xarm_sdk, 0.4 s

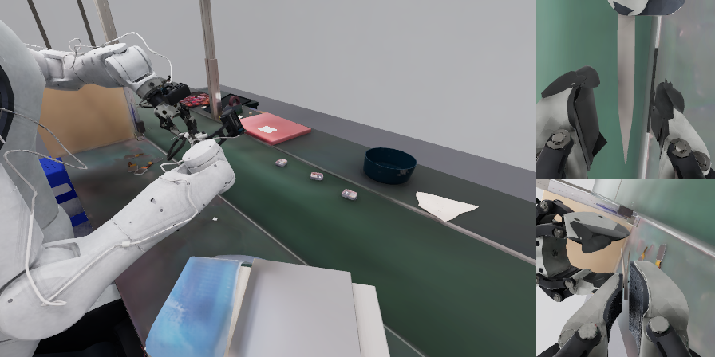R 421 -52 200, 40 91 -10, 34 -25 -91, 4. L 419 8 195, 32 -56 -77, -94 -8 -33, 32. Camera 107 -687 484, 58 62 -53, 73 -68 1
right.set_servo_cartesian([421.4, -52.4, 199.5, -96.6, -24.1, -21.0])
right.set_gripper_position(25)
left.set_servo_cartesian([418.8, 8.2, 194.9, -156.7, -33.5, -98.2])
left.set_gripper_position(224)

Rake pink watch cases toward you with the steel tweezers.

right.set_servo_cartesian([422.4, -61.6, 203.0, -96.5, -24.3, -21.0])
right.set_gripper_position(0)
left.set_servo_cartesian([414.2, 16.3, 204.0, -157.1, -33.9, -97.2])
left.set_gripper_position(253)
